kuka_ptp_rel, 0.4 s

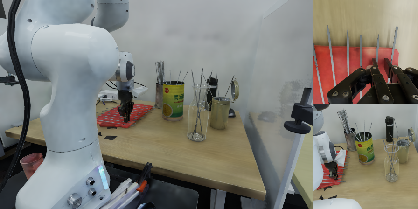R joints 10 22 11 -140 -8 160 -71, 439 182 35, -1 -1 -100, -99 -14 2, 20. Camera -218 -335 386, 85 43 -31, 45 -89 0

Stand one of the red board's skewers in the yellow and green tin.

PTP_REL {A1 0.06, A2 0.44, A3 -0.09, A4 0.17, A5 -0.24, A6 0.26, A7 0.18}
GRIP(19.8)
